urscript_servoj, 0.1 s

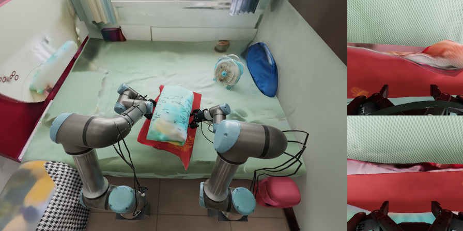R joints 81 -72 124 -144 -44 -86, 530 -50 127, 15 70 -70, -98 20 0, 88. L joints 82 -67 104 -126 -132 92, 563 167 162, -11 -67 -74, 99 -16 0, 88. Camera -96 39 1116, 56 1 -83, 1 -100 0
servoj([1.4053, -1.2527, 2.1576, -2.5207, -0.7737, -1.5086]) # right
rq_move(0) # right
servoj([1.4333, -1.1611, 1.8163, -2.1965, -2.3119, 1.6128]) # left
rq_move(0) # left

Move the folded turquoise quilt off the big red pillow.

servoj([1.4037, -1.2850, 2.1449, -2.4674, -0.7653, -1.5184]) # right
servoj([1.4240, -1.1817, 1.8021, -2.1674, -2.3177, 1.6073]) # left
